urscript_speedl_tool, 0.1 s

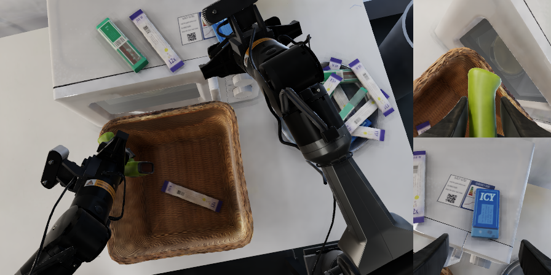R 2 548 285, -25 76 60, 91 -2 41, 71. L -240 633 114, -8 74 67, 52 -54 66, 31. Camera 889, -10 97 21, 100 10 0

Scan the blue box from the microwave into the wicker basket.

speedl(in_tool([0.028, 0.005, 0.142, -0.04, -0.02, -0.01]), a=5) # right
rq_move(85) # right
speedl(in_tool([0.000, 0.000, 0.000, 0.00, 0.00, 0.00]), a=5) # left
rq_move(255) # left
